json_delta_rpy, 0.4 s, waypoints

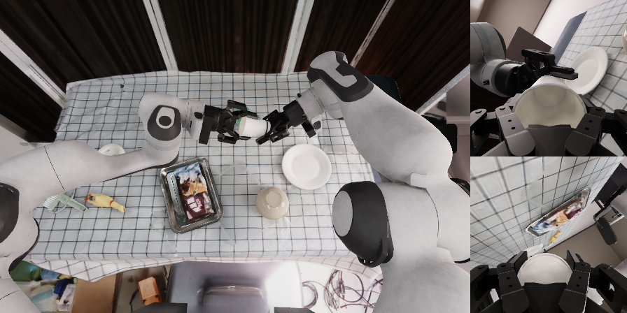R 614 -83 150, -38 82 -44, -85 -12 51, 52. L 627 -54 183, -3 -96 -28, -51 26 -82, 66. Camera 222 -24 885, 39 2 -92, 4 -100 -1

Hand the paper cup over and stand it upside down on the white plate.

{"right": {"position": {"x": 0.1, "y": -0.2, "z": 0.5}, "rotation": {"roll": 0.2, "pitch": 0.0, "yaw": -0.1}}, "left": {"position": {"x": -0.1, "y": -0.1, "z": 0.0}, "rotation": {"roll": 0.0, "pitch": 0.0, "yaw": -0.1}, "grip": 1.00}}
